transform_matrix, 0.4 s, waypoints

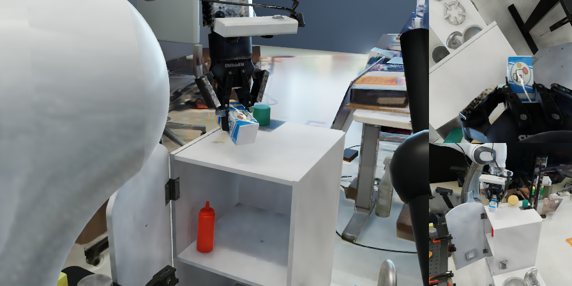R 615 207 71, -12 -19 -97, -88 47 2, 36. Camera -92 -243 341, 77 54 -35, 58 -82 0
matrix: -0.459 -0.880 -0.121 0.615 -0.859 0.474 -0.193 0.207 0.227 0.016 -0.974 0.071; gripper: 0.036

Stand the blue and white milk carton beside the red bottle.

matrix: -0.585 -0.811 0.012 0.549 -0.811 0.585 0.016 0.200 -0.020 0.000 -1.000 0.060; gripper: 0.000
